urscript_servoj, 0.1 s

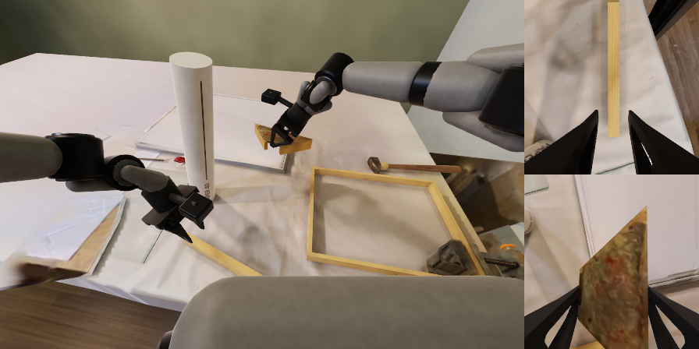R joints -74 23 -68 -74 53 44 -31, 592 3 116, 21 45 -87, 90 -45 -1, 73. L joints -93 75 -111 -109 13 -19 -55, 295 201 80, -20 -37 -91, -87 49 -1, 35. Torso joints 680. Base. Camera 62 58 495, 70 -1 -71, 0 -100 1
servoj([-1.2842, 0.3943, -1.1941, -1.2912, 0.9207, 0.7713, -0.5385]) # right
rq_move(48) # right
servoj([-1.6253, 1.3109, -1.9299, -1.9104, 0.2212, -0.3340, -0.9644]) # left
rq_move(156) # left
set_torso([0.680])
set_base([0.000, 0.000, 0.0000])

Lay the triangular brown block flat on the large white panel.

servoj([-1.2716, 0.2649, -1.1374, -1.1576, 0.9147, 0.8167, -0.5018]) # right
rq_move(85) # right
rq_move(152) # left
